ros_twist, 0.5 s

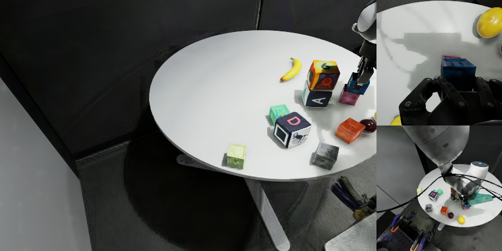R 553 -277 81, -1 0 -100, -62 79 1, 49. Camera 142 544 655, 66 -24 -71, -43 -90 -9

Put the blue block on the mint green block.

twist: {linear: {x: -0.003, y: 0.004, z: 0.057}, angular: {x: -0.02, y: -0.01, z: 0.00}}
gripper: {position: 0.008}
